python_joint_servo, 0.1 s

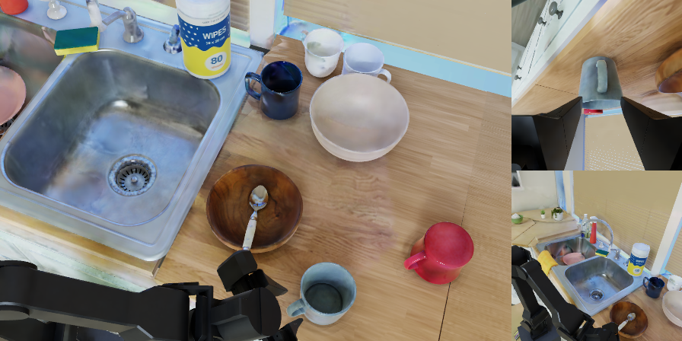R joints -67 82 36 1 -19 165, 192 -309 103, 55 -48 -68, 68 73 4, 46. Camera -33 -339 898, 47 18 -86, 36 -93 0
arm.servo_j([-1.169, 1.440, 0.624, 0.018, -0.326, 2.879])
arm.gripper.move(0.046)

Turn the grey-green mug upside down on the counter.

arm.servo_j([-1.224, 1.507, 0.281, 0.663, -0.409, 2.919])
arm.gripper.move(0.045)
